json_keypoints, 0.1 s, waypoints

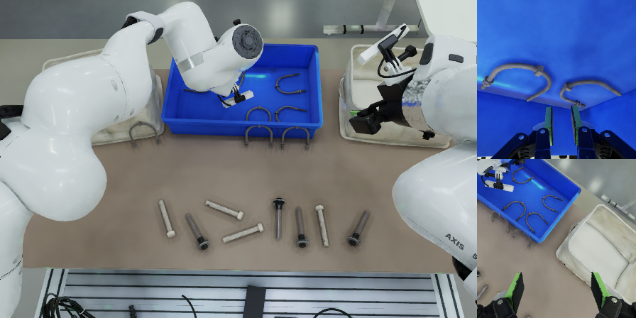R 445 -233 291, 64 16 -75, 53 -80 28, 86. L 742 110 44, 49 30 -82, -52 85 0, 25. Camera -1 0 853, 49 3 -87, 2 -100 -2
{"right": {"points": [368.0, -251.6, 381.3, 416.7, -190.1, 276.1, 472.5, -275.4, 305.6]}, "left": {"points": [683.0, 73.6, 142.4, 729.7, 129.1, 44.2, 753.4, 90.3, 44.0]}}

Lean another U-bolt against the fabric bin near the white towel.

{"left": {"points": [686.8, 76.6, 134.7, 733.9, 131.5, 36.3, 757.2, 92.7, 36.3]}}
